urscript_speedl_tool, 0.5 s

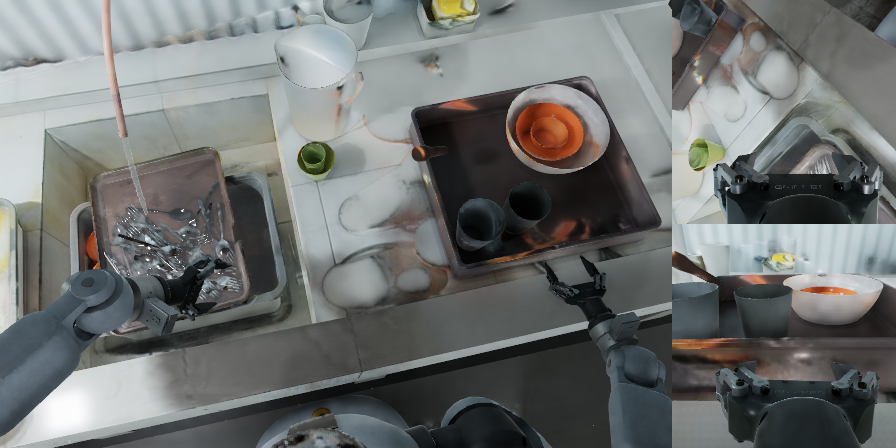R 556 1159 385, -19 33 92, 98 1 20, 89. L -234 1004 280, 47 82 33, -39 53 -75, 90. Camera 1253, 0 92 38, 100 0 0

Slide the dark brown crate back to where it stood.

speedl(in_tool([-0.020, 0.000, 0.011, 0.00, 0.00, 0.00]), a=5) # right
rq_move(29) # right
speedl(in_tool([0.000, 0.000, 0.000, 0.00, 0.00, 0.00]), a=5) # left
rq_move(28) # left
